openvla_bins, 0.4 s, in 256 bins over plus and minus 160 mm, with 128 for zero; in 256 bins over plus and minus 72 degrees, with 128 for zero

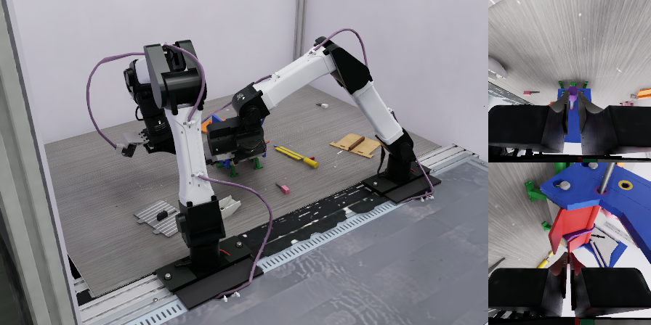R 23 -42 1375, -15 18 97, -34 -93 12, 3. L -165 -24 1348, 19 80 57, -46 -45 77, 14. Camera 745, 0 -86 -50

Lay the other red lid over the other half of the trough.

128 129 128 128 128 128 0 136 127 130 129 127 127 0
